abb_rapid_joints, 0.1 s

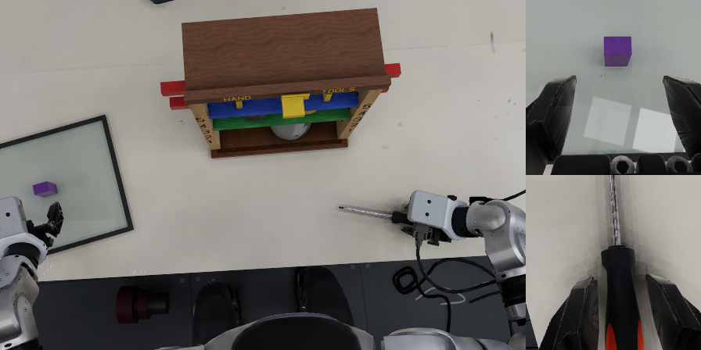R joints 6 -71 -1 -9 18 11 66, 181 -236 16, 14 52 -84, 96 -28 -1, 36. L joints 23 67 41 -6 -70 50 -4, 237 395 70, 69 15 -71, 21 -98 -1, 62. Camera 138 26 831, 17 -1 -99, -8 -100 0
T_ROB_R: MoveAbsJ [5.8,-70.6,-1.2,-8.9,18.1,10.8,66.1], vmax, fine, tool0;
T_ROB_R: g_MoveTo 35.8;
T_ROB_L: MoveAbsJ [23.3,67.1,41.1,-6.2,-69.8,50.2,-3.6], vmax, fine, tool0;
T_ROB_L: g_MoveTo 62.2;

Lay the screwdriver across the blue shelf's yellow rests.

T_ROB_R: MoveAbsJ [5.5,-70.4,-0.7,-9.0,17.4,10.6,66.0], vmax, fine, tool0;
T_ROB_R: g_MoveTo 34.9;
T_ROB_L: g_MoveTo 63.1;
